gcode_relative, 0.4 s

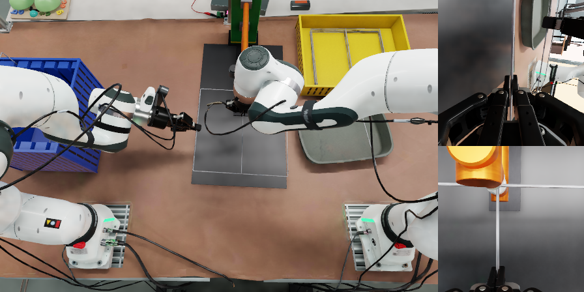R 383 -28 176, 10 2 -100, -5 -100 -2, 4. L 328 139 172, -8 -88 -47, -3 -47 88, 6. Camera -48 32 1041, 33 3 -94, 0 -100 -3

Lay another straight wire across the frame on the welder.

T1 G91 G1 X-1.0 Y1.0 Z0.0 A-0.1 B-0.5 C0.0 S35.1
T2 G91 G1 X0.0 Y0.0 Z0.0 A0.0 B0.0 C0.0 S0.0
